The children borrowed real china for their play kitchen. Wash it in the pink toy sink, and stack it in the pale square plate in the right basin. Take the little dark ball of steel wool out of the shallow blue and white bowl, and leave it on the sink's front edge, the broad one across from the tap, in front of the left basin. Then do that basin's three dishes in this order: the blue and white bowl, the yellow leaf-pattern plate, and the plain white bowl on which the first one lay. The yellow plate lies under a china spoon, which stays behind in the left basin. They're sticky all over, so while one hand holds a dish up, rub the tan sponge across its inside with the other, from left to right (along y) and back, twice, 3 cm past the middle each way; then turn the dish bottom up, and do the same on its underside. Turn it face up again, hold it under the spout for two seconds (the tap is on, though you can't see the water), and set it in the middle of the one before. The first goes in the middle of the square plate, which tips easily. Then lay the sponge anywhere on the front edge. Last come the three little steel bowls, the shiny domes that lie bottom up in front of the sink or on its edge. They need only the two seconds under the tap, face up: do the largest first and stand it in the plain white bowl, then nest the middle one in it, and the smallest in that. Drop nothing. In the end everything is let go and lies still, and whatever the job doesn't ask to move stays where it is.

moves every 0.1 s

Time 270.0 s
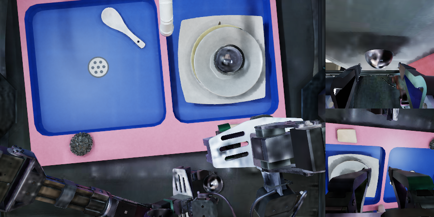C590 R533649236480598498596520518026 L537715198579559514486496599062

L504509503
L503505504
L503504504
L502503504
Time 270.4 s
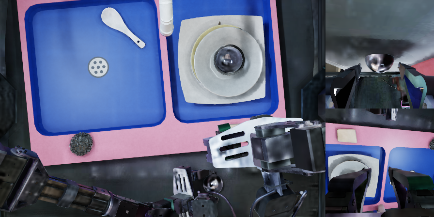C590 R533649236480598498596520518026 L538716198579559513486496599062

L502504505498499501494
L502503505498499501494
L502503506498499501488
L502502505498499501488
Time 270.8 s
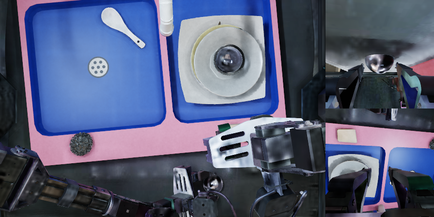C590 R533649236480598498596520518026 L538716198579560513486497599050

L502502505499499501488
L502501504499499500488
L502495504499499500488
L502488504499499500488
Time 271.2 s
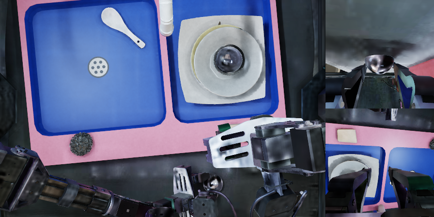C590 R533649236480598498596520518026 L538716198579560513486496599043

L502473506499499499494
L501460506498499498494
L501455506498499496494
L496459516499498491504
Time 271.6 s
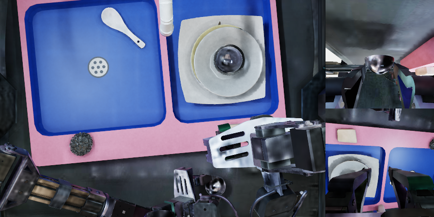C590 R533649236480598498596520518026 L538706200580558514485496599043

L491466528501497486500
L491473526502498487500
L490473529504498486500
L488472533505498484500
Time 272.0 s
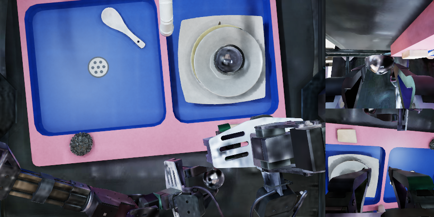C590 R533649236480598498596520518026 L534698207588543518481497598044

L489476530504498487500
L489474531505498486500
L487474533505497484500
L489477531504497486500
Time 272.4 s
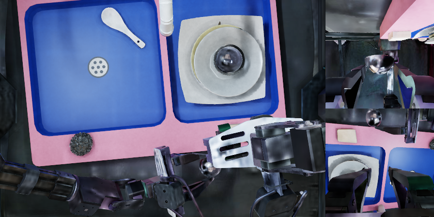C590 R533649236480598498596520518026 L531689216594525523478495597044

L488477532504497486500
L486476534504496485500
L487480530503497487500
L487480532503497486500
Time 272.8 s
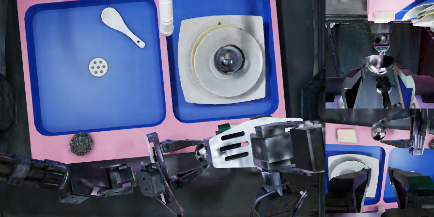C590 R533649236480598498596520518026 L527681224596506526474494597044

L485478535504496485500
L487481531503496487500
L486480532503496486500
L484479534504496485500
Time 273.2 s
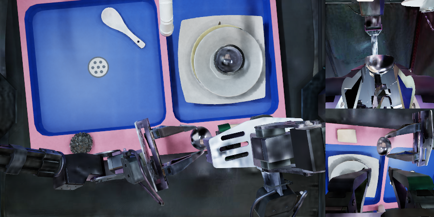C590 R533649236480598498596520518026 L523674233595487529470494595043

L486482531503496487500
L486481533503496487500
L484480534504496485500
L485484531503497488500
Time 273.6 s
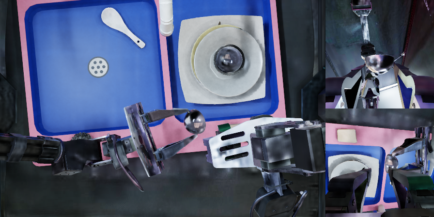C590 R533649236480598498596520518026 L518665242590468531466495594043

L485485533503496488500
L484484533503496486500
L485485530503496488500
L487491528503497490500
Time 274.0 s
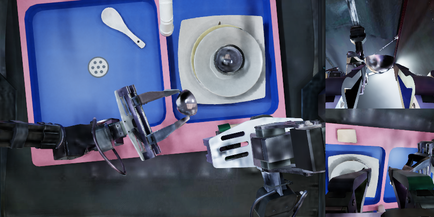C590 R533649236480598498596520518026 L514656251581451532462498593043

L489496524503498492500
L491499523502497494500
L492502521501497496500
L493504517501498497500
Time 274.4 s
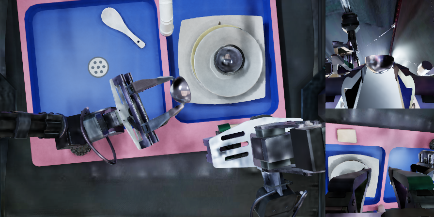C590 R533649236480598498596520518026 L511651256574441531461499592043

L495507513
L497509512500498500500
L496509513500498500500
L496508513
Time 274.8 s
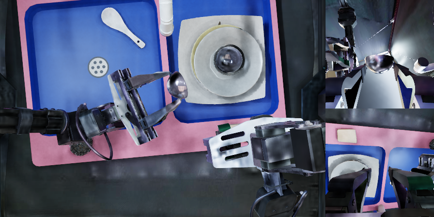C590 R533649236480598498596520518026 L510650258571437531460500592043

L497507513500498500500
L497507513500498500500
L498508511516485507500
L499510508532471515500
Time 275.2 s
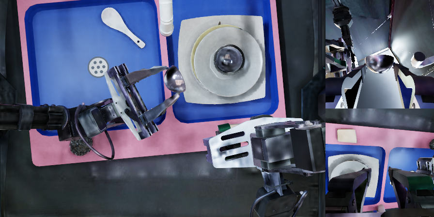C590 R533649236480598498596520518026 L508649261569434530455494589043

L500510507541463519500
L501511506542462521500
L501509505542462520500
L502510505542462520500
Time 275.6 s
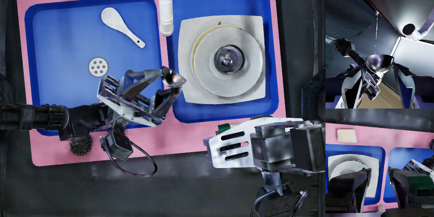C590 R533649236480598498596520518026 L508649262570435529429437531043

L501510506542462519500
L501509505542462519500
L501508506542462519500
L501508506541462519500
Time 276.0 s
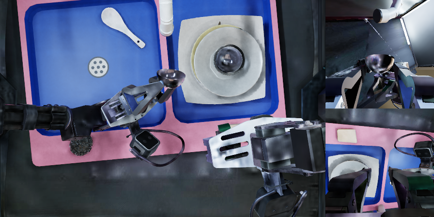C590 R533649236480598498596520518026 L507649261571435528444424467043

L501508507541462519500
L501508508542462519500
L501509508542462519500
L500509508542461519500
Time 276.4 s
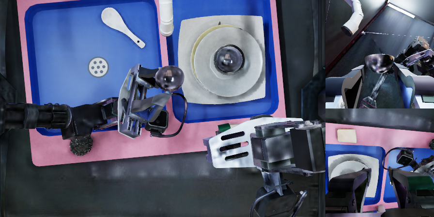C590 R533649236480598498596520518026 L507648261572437528498457410043

L500509508541461519500
L500508508542461519500
L500508508526476513500
L500508507509490506500
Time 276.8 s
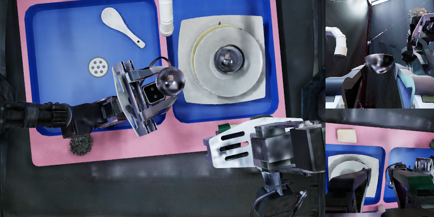C590 R533649236480598498596520518026 L508648260572438529538500407043

L500509507501497503500
L500508506500498503500
L500509506500498503500
L500508506500498503500
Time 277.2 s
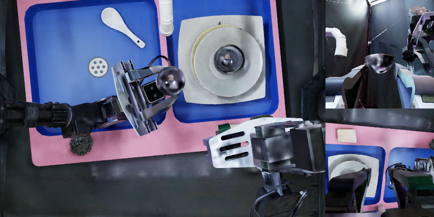C590 R533649236480598498596520518026 L508648261572438529539501408043

L499508506
L499508506
L499508506
L499508506
L499509507499498502500
L499508506
L499508506
L500509505
L500508505
L500510510499498503500
L499511516499497503500
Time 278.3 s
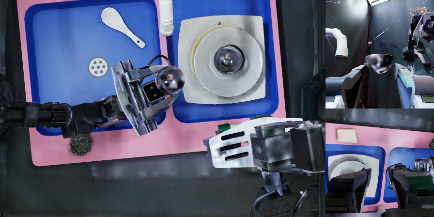C590 R533649236480598498596520518026 L507648261572437530539501408043

L498517530499493503500
L497521541499490503500
L498519534499492502500
L498517536499492501500
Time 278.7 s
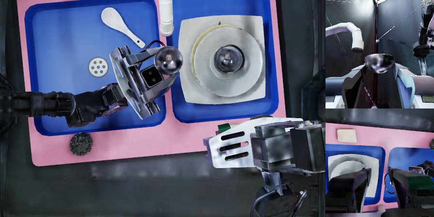C590 R533649236480598498596520518026 L507652271570438536547502412043

L497519539499492501500
L497516533499493502500
L497514527499494502500
L498512520499496501500
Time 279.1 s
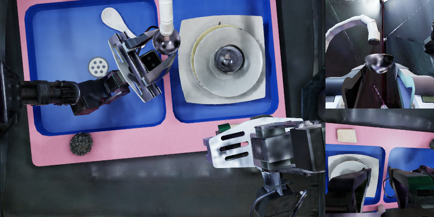C590 R533649236480598498596520518026 L506655279567438540553502415043

L499511514498497501500
L499508510
L498507508
L499508507
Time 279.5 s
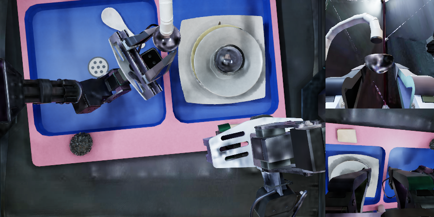C590 R533649236480598498596520518026 L506655281567438541554502416043

L499507506
L499507506
L499507506
L499508506
L499507506
L499507505
L499507506
L499507506
L499507506
L499507506
L498507507
L499507505
L499506506
L499506505
L499505506
L498506506
L499505506
L498506506
L499504505
L499505505
R495498508 L499503500499500502500
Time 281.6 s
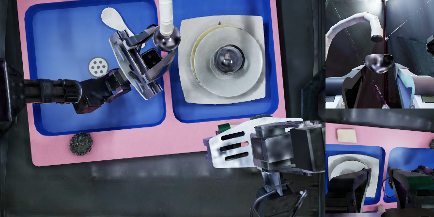C590 R533648236480598498596520518026 L506656281567438541554501416043

R491497514 L499502495500501502500
R484495526 L500498486500504501500
R479494534 L500495477499506501500
R476493537 L500491470499507501500
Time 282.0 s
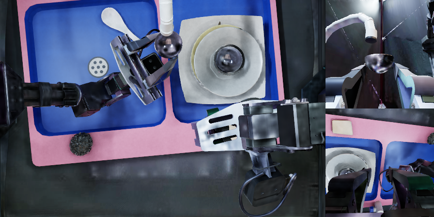C590 R527647244480598498596520519026 L507655276569439539550502413043

R484494526 L499492478499505501500
R484494525 L498494481500504501500
R481493528 L498493481500504501500
R478492536 L499491475500505501500
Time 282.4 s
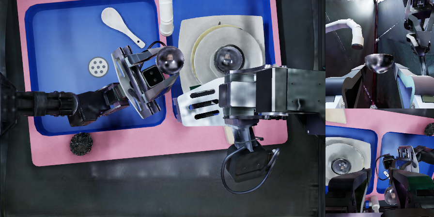C590 R522646251481598498596520519026 L507653270571439535545501411043

R483494531 L499493479500504501500
R485498525 L498494484500504501500
R485502522 L498496490
R487502520 L498496492
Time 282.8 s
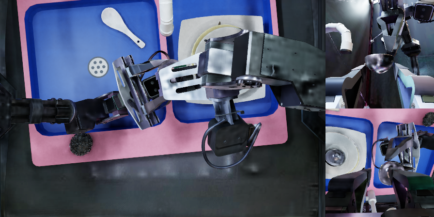C590 R515646261481598498596519518026 L508651264572438531541501409043

R491506515 L498498495
R494509508 L497498497
R496510504 L497499500
R498512503 L497499501
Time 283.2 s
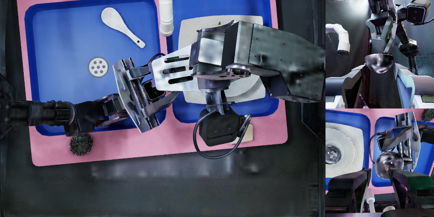C590 R513648263480598498596520517026 L508650262573439531540501409043

R499512502 L497499501
R500511502 L497499500
R500511503 L497499501
R500511502 L497499500
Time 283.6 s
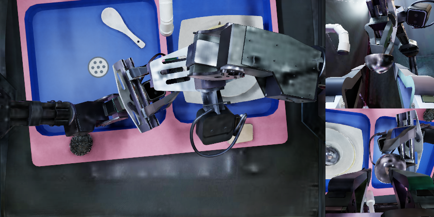C590 R512651263480598498596520517026 L508650262573439531540501409043

R501509502 L497501501
R501505502 L498499500
R501503502 L498499499
R501502501500500499494 L498499500
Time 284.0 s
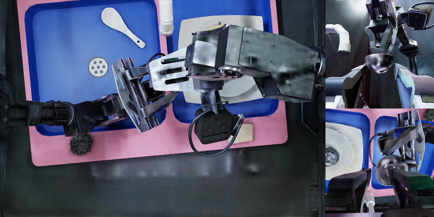C590 R512652263480598498596520517026 L508650263573439531541501409043

R501502502500500499494
R502502502500500499488
R501501502500500500488
R502501501500500500490
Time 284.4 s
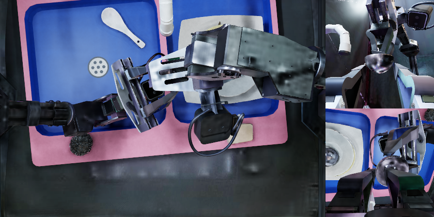C590 R512652263480598498596520517011 L508650263573439531541502409043

R502501501500500500493
R502502502500500499494
R502501502500500499494
R502501502500500499495
R502502502500501499504 L500498500
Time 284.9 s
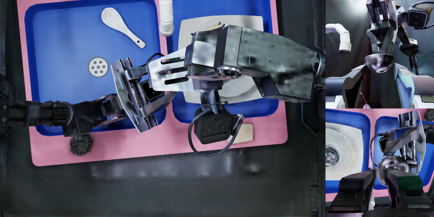C590 R512652263480598498596520517009 L507651263573440532541502409042

R502500501
R501501502 L500497500
R501501502 L500498500
R502501502
R501501502
R501501502 L500498499
R502501501 L500498500
R501501502
R501502502
R501501502 L500498500500501500521
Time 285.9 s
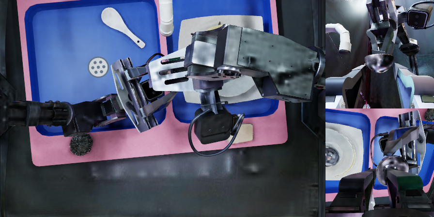C590 R512652263480598498596520517009 L507651263573440532541502409042

R501502502 L499498500500501500521
R501501502 L499499500500501500513
R502501503500500500504 L500504501
R510492505 L500506503
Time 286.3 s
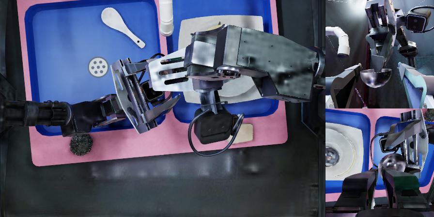C590 R512653263480598498596520518004 L507649262573438530540502408062

R518484507 L500506502
R531487510 L497506501
R539495514 L493505499
R543503515 L491506498
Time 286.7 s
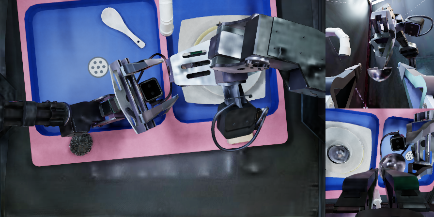C590 R520650265481598497596519518004 L506649262573438530540502408062

R531503512 L493505498
R530505511 L488506495
R535508511 L481505493
R540511513 L476505491
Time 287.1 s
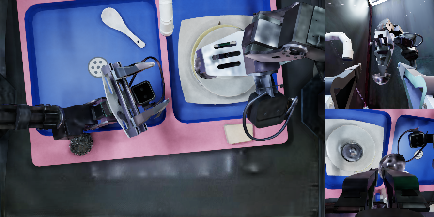C590 R531652269481598497596520519004 L502649260573438530540502408062

R538517514500502502500 L475498492
R535524513 L476493493
R527523510500501502500 L480493495
R520528509499501503500 L476494498
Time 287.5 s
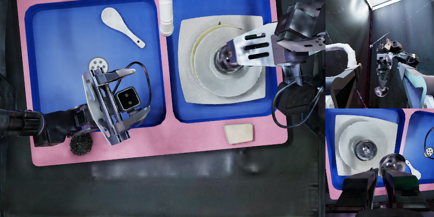C590 R543659273477597498596523518004 L493644256572438530540501408062

R516535508499501504500 L471494501
R513535507499501504500 L471494501
R508537506499501504500 L478499501
R505542505498501504500 L484503501
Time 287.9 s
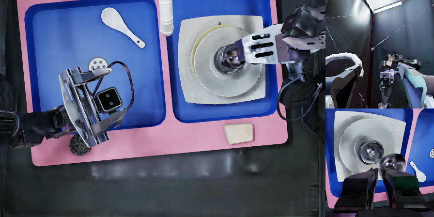C590 R546671275472596497594528518004 L484639256572438531540501408062

R504545505498501505500 L487504501
R503532504499502503500 L493506501
R503530503499501503500 L497507501
R502531502499500503500 L501510501500499503500
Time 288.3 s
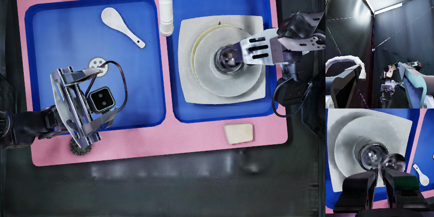C590 R546682276466594496592534518004 L481638256572437531540501408062

R503532503498501502500 L501510501
R503526503 L502510500
R503522502499502500500 L502511500500500503500
R503520502 L503511501500500503500
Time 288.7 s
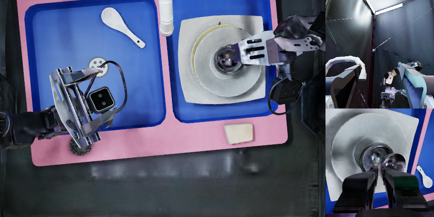C590 R546689277464593496591537517004 L480638256571437531540500408062

R504519501 L503511500500500503500
R504517501 L503511500500500503500
R504515500 L503511500500500504500
R503514501 L503512500500500504500
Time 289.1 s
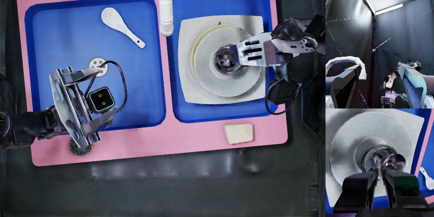C590 R546693277463593496591537517004 L480638256571437531540500408062

R504513501 L503511500500500504500
R504514501 L502511501500500503500
R505514501 L503511501500500503500
R504511500 L503511501500500503500
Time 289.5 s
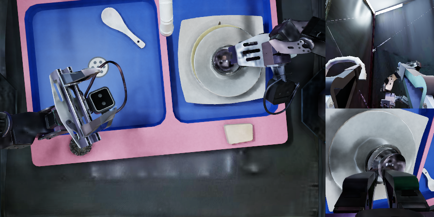C590 R546695277463593496591537517004 L480638256571437531540500408062

R504507501 L503511501500500504500
R505507500 L503511501500500504500
R505507500 L503511501500500503500
R505507500 L503510500500500503500
R505507500 L503511501500500503500
R506508500 L503512501500500504500
R505507500 L502510501500500503500
R505507500 L503511501500500503500
R505508500 L503511500500500503500
R505507501 L503511501500500503500
R506507501 L503511501500500503500
R506507500 L503511501500500503500
R505507500 L503511501500500504500
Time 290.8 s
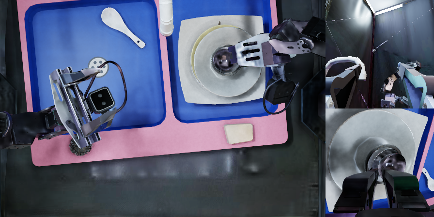C590 R546695277463593497591537517004 L480638256571437531540500408062

R505506500499500499514 L503511501500500504500
R505507500498500498510 L503511500500500503500
R505506500498501498505 L503511501500500503500
R505506501 L502511501500500503500
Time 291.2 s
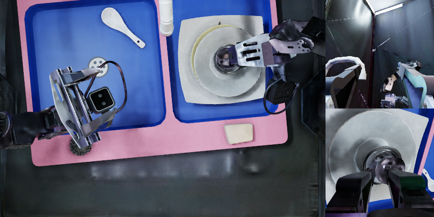C590 R546696277463593496591537517014 L480638256571437531540500408062

R504498501 L503511500500500503500
R504490501 L503511501500500503500
R504474500 L503511501500500504500
R502461499 L503511501500500504500
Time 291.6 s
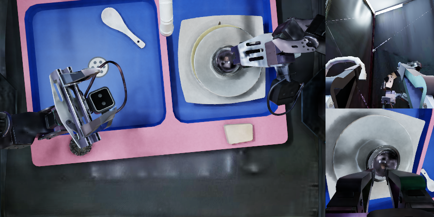C590 R547691276464593495592536517014 L480638256571437531540500408062

R504457489501501500506 L503511500500500503500
R507459476500500500506 L503511501500500503500
R508467466500499500513 L502511501500500503500
R509474465501499500510 L503511500500500504500
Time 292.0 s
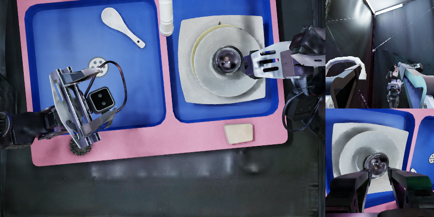C590 R550677267464593495592536516025 L480638256571437531540500408062

R508478465501499500505 L503511500500500503500
R505485476 L503511501500500503500
R504487478500500500509 L503512501500500504500
R504489480500501500509 L503511501500500503500
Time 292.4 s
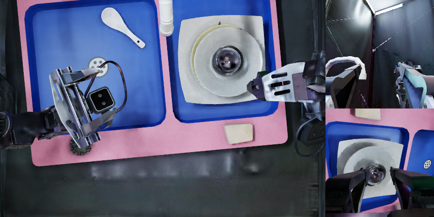C590 R552673259464593495592536516032 L480638256571437531540500408062

R504488479500500500505 L503511500500500503500
R503490483 L503511501500500503500
R502491486 L503512501500500504500
R501493490 L504512500500500504500
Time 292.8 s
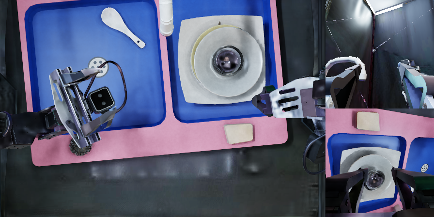C590 R555669251464593495592536516036 L480638256571437531540500408062

R500494491 L503512501500500504500
R500495493 L503511501500500503500
R500495493 L503511501500500503500
R500496493 L503512500500500504500
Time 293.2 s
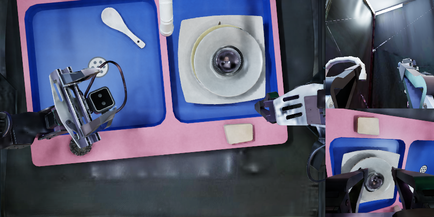C590 R555667249464593495592536516036 L480638256571437531540500408062

R500496493 L503512501500500504500
R499497496 L503511500500500503500
R498498498 L503511501500500503500
R498498500 L503511500500500503500
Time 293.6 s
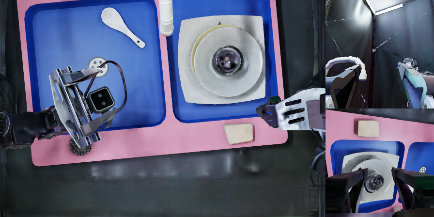C590 R556666247464593495592536516036 L480638256571437531540500409062

R498499500 L503511501500500504500
R498500500 L503511500500500504500
R497499500 L503511501500500503500
R497500500 L503511501500500503500
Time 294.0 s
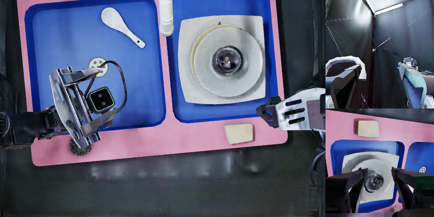C590 R556666247464593495592536516036 L480638256571437531540501408062

R498500500 L503512501500500504500
R498499501 L503511500500500504500
R498499500 L503512501500500503500
R498499500 L503511501500500503500
R498500501 L503511500500500503500
R497500500 L503511501500500503500
R498500500 L504512501500500504500
R498500500 L504512501500500504500
R498500501 L503511501500500503500
R498500501 L503511501500500503500
R497500501 L503512500500500503500
R498500500 L503512501500500504500
R497500500 L503512501500500504500
R498500500 L504512500499501504500
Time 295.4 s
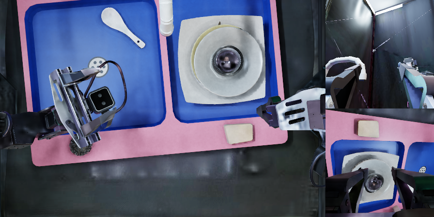C590 R556666247464593495592536516036 L480638256571437531540501409062

R498499500 L503511501500500503500
R497500500 L503512500500500504500
R498500500 L503512501500500504500
